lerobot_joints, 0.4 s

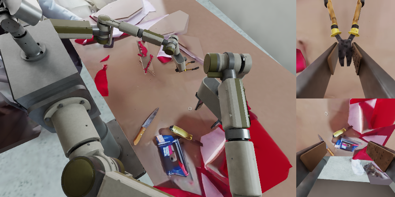R joints 19 37 -108 -74 -101 -124, 423 -368 357, -2 0 -100, 0 -100 0, 84. L joints 19 100 -36 -65 64 -40, 678 54 51, 29 -6 -96, -20 -98 0, 25. Camera 78 -486 983, 27 42 -86, 84 -54 0
{"right_j1.pos": 18.7, "right_j2.pos": 36.6, "right_j3.pos": -108.4, "right_j4.pos": -73.7, "right_j5.pos": -101.1, "right_j6.pos": -123.6, "right_grip.pos": 100, "left_j1.pos": 18.7, "left_j2.pos": 100.0, "left_j3.pos": -36.1, "left_j4.pos": -65.2, "left_j5.pos": 63.8, "left_j6.pos": -39.8, "left_grip.pos": 30}

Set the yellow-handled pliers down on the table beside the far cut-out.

{"right_j1.pos": 18.7, "right_j2.pos": 36.6, "right_j3.pos": -108.4, "right_j4.pos": -73.7, "right_j5.pos": -101.1, "right_j6.pos": -123.6, "right_grip.pos": 100, "left_j1.pos": 19.1, "left_j2.pos": 100.7, "left_j3.pos": -34.3, "left_j4.pos": -63.7, "left_j5.pos": 63.3, "left_j6.pos": -42.6, "left_grip.pos": 0}
